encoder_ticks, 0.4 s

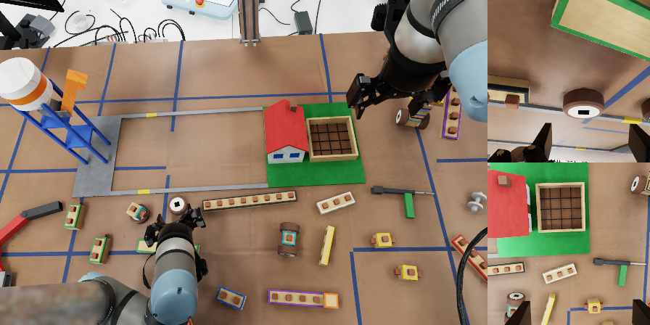R joints 91 -90 91 -93 -92 0, 502 -246 335, 2 -4 -100, 1 -100 4, 87. L joints -114 -114 -149 30 119 147, 403 195 55, 67 23 -71, -33 94 0, 72. Camera 192 -19 828, 41 5 -91, 0 -100 -5
3078,1027,3079,985,1003,2045,87,755,751,347,2393,3402,3718,72

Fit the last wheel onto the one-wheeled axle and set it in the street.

3078,1027,3079,985,1003,2045,87,755,742,342,2415,3392,3734,72
